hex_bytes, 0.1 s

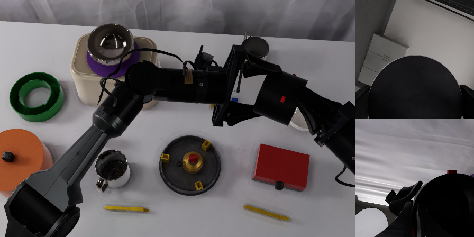R 205 536 301, -61 -3 79, 13 98 14, 4. L 156 579 335, 98 18 3, 15 -91 38, 86. Camera 981, 0 90 44, 100 0 0

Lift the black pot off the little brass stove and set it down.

7FD805802800800800FFF8008008008008008008D8
